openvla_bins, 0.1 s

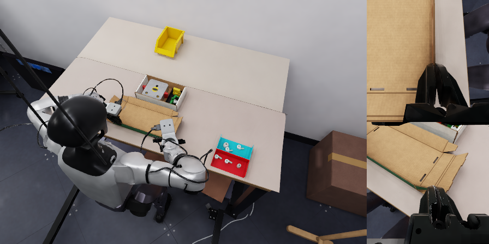R -64 56 964, -13 -26 96, 98 -17 9, 0. L -285 4 1042, 53 59 60, -36 80 -47, 3. Camera 937, 0 -50 -86

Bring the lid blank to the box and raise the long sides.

128 128 128 128 128 128 0 128 128 128 128 128 128 0
